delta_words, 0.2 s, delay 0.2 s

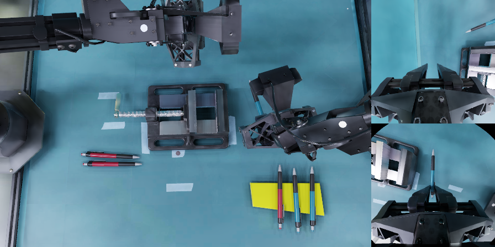R 153 721 160, -11 94 31, 95 1 30, 9. L 5 614 344, 35 82 46, 1 49 -87, 27. Camera 782, -4 98 22, 100 4 0

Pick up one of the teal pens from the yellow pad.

R right 3 up 13 away 48 tipnear 2 ccw 16 tipleft 5 close 9 L right 0 tipaway 0 open 1
